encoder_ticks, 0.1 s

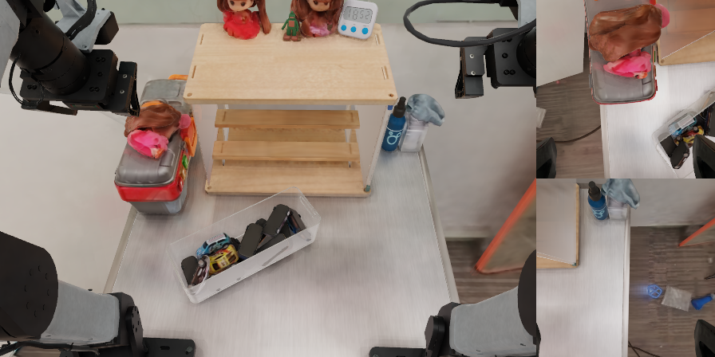R joints -12 77 99 -85 -5 -11, 271 -271 319, 47 0 -88, 1 -100 1, 98. L joints 9 74 93 -86 6 10, 254 251 292, 39 -4 -92, -6 -100 2, 86. Camera -158 1 661, 62 4 -78, 4 -100 -2
1911,2919,3174,1081,1987,1919,98,2146,2894,3101,1071,2115,2167,86

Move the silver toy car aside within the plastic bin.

1911,2919,3174,1081,1987,1919,98,2083,2850,3045,1047,2092,2132,75
